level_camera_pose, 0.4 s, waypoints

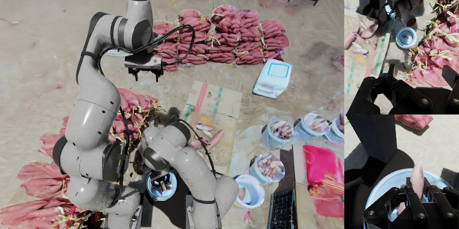R -26 1309 239, 33 70 -64, -90 4 -43, 26. L -102 629 584, 0 100 -8, -100 0 4, 89. Camera 1547, 2 84 54, 100 -2 0
R494827310533570436410504457026 L475657396500600492400500504089

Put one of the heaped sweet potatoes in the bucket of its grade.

R493844310531571436410500457000
